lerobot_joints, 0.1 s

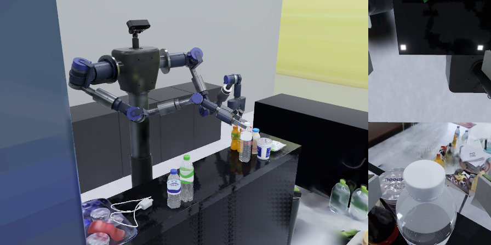R joints 157 -106 -121 -43 5 44 22, 682 224 230, 74 52 -42, 57 -82 0, 75. L joints 59 81 -91 -108 -13 139 -20, 411 480 108, -2 1 -100, 0 -100 -1, 90. Camera 1740 -1193 875, -70 63 -34, 67 74 0
{"right_j1.pos": 157.1, "right_j2.pos": -105.7, "right_j3.pos": -121.2, "right_j4.pos": -43.2, "right_j5.pos": 4.6, "right_j6.pos": 44.0, "right_j7.pos": 22.1, "right_grip.pos": 84, "left_j1.pos": 58.6, "left_j2.pos": 81.0, "left_j3.pos": -90.9, "left_j4.pos": -107.7, "left_j5.pos": -13.3, "left_j6.pos": 139.5, "left_j7.pos": -20.3, "left_grip.pos": 100}

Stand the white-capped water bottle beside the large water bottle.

{"right_j1.pos": 157.1, "right_j2.pos": -106.0, "right_j3.pos": -121.6, "right_j4.pos": -41.2, "right_j5.pos": 4.7, "right_j6.pos": 42.2, "right_j7.pos": 22.0, "right_grip.pos": 84, "left_j1.pos": 58.6, "left_j2.pos": 81.0, "left_j3.pos": -90.9, "left_j4.pos": -107.7, "left_j5.pos": -13.3, "left_j6.pos": 139.5, "left_j7.pos": -20.3, "left_grip.pos": 99}
